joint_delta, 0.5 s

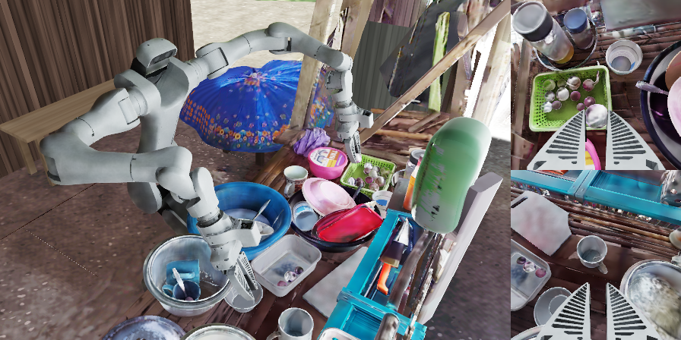R joints 42 -80 -109 -108 112 -66 -23, 413 -348 203, 41 8 -91, 31 -95 6, 27. L joints -52 70 129 -89 -129 63 38, 405 454 173, 27 13 -95, 1 -99 -13, 35. Base. Camera 803 -963 1080, -43 70 -56, 85 52 0

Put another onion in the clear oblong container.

R500500500500500500500501 L449436497388305420647497 B500500500
